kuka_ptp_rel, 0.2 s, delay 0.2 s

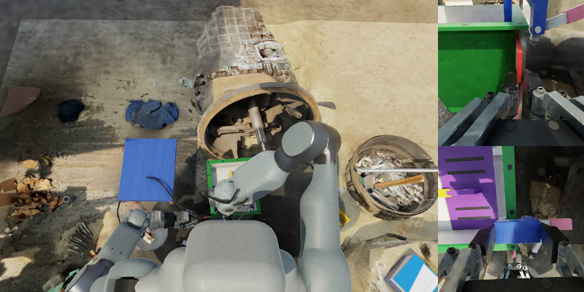R joints 38 89 -111 109 -84 38 -10, 271 1 218, -1 0 -100, -99 -11 1, 52. L joints 66 -54 2 -67 -18 -34 59, 270 75 129, 10 -95 -28, -99 -11 0, 8. Camera 7 17 1583, 38 1 -93, 2 -100 -1

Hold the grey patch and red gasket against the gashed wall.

R: PTP_REL {A1 -0.86, A2 0.13, A3 -0.17, A4 -0.55, A5 -0.38, A6 -0.08, A7 -0.20}
R: GRIP(11.4)
L: GRIP(0.0)
